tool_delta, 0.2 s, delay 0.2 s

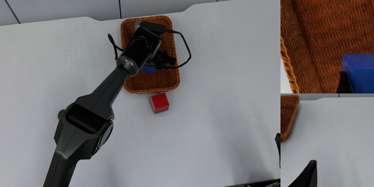R 362 628 168, -12 46 88, 99 0 13, 100. L 31 812 464, 6 95 31, 98 1 -21, 48. Camera 923, 0 92 40, 100 0 0

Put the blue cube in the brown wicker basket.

L484502550499501501458
